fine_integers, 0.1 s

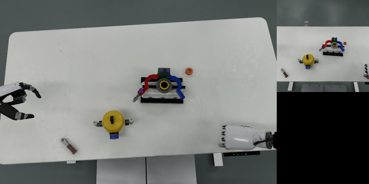R 237 -303 31, -33 8 -94, 22 97 0, 14, tips -41 130 186, -46 167 205, -49 122 152, -69 128 142, -89 134 133. L 348 347 220, -23 -83 -51, 97 -14 -20, 59, tips 37 84 198, 40 174 210, 44 111 155, 65 115 148, 87 119 142. Camera 158 27 959, 30 0 -95, 0 -100 0
23739,-30307,3077,-3145,-27768,-566,1393,-4126,13006,18577,-4568,16659,20453,-4927,12179,15151,-6894,12802,14168,-8874,13445,13281,34842,34683,21956,16959,16378,-11586,5910,3699,8400,19816,3994,17414,21006,4379,11143,15494,6550,11528,14840,8695,11856,14223

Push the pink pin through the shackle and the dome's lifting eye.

24021,-30410,4454,-3188,-27832,-570,0,-4126,13005,18578,-4568,16659,20453,-4921,12179,15141,-6890,12801,14161,-8871,13443,13274,34851,34687,21972,16950,16394,-11600,6332,3703,8466,19820,4000,17347,21016,4379,11143,15494,6548,11528,14836,8695,11856,14223
